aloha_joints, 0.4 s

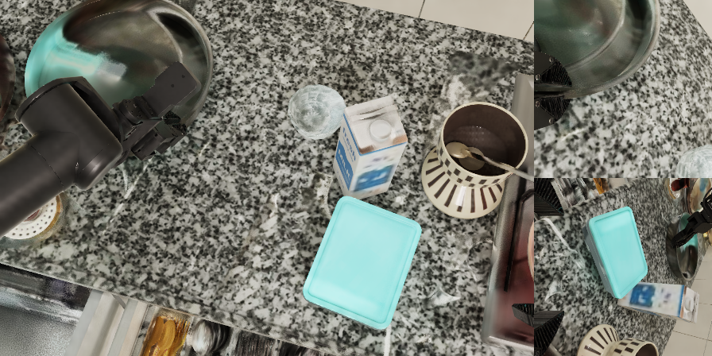R joints -27 -84 52 -114 -56 7 26, 425 -218 150, 40 72 -57, 87 -49 -1, 100. L joints -58 45 -63 -73 46 51 -6, 629 329 43, 54 -7 -84, -49 -84 -25, 6. Camera 165 -1 1062, 38 13 -91, 33 -94 0
[-1.016, 0.784, -1.107, -1.281, 0.797, 0.887, -0.108, 0.06, -0.478, -1.458, 0.908, -1.992, -0.978, 0.124, 0.452, 0.95]

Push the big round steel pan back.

[-1.015, 0.790, -1.102, -1.299, 0.800, 0.893, -0.094, 0.52, -0.478, -1.458, 0.908, -1.992, -0.978, 0.124, 0.452, 0.95]
